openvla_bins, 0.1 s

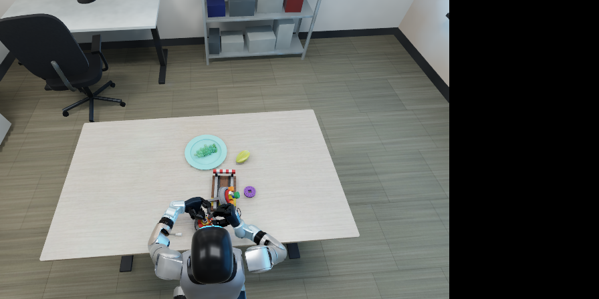R -62 298 1055, -90 33 -28, -16 -85 -51, 25, tips -54 66 112, -51 98 120, -62 49 36. L -84 289 1082, 58 43 -69, 81 -39 44, 28, tips 2 64 123, 2 101 130, 42 42 54. Camera 1215, -1 -56 -83

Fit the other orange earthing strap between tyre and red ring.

128 128 128 128 128 128 27 128 128 128 128 128 128 128 128 128 131 130 125 128 128 128 64 128 128 128 128 128 128 128 128 128
